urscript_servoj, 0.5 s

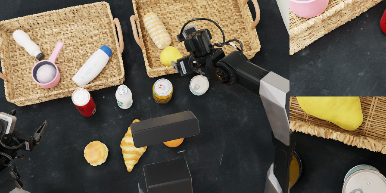R joints 30 98 -94 28 -18 7, 454 -166 120, 54 13 -83, 19 -98 -3, 93. L joints 32 68 -44 -15 -58 22, 362 321 170, 73 -49 -48, -54 -84 2, 93. Camera 72 59 1142, 28 -7 -96, -23 -97 0
servoj([0.5159, 1.7058, -1.6367, 0.4924, -0.3202, 0.1146]) # right
rq_move(2) # right
servoj([0.5661, 1.1827, -0.7632, -0.2541, -1.0164, 0.3819]) # left
rq_move(3) # left

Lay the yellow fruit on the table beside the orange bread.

servoj([0.5508, 1.9063, -1.9958, 0.6708, -0.3903, 0.2248]) # right
rq_move(0) # right
rq_move(0) # left
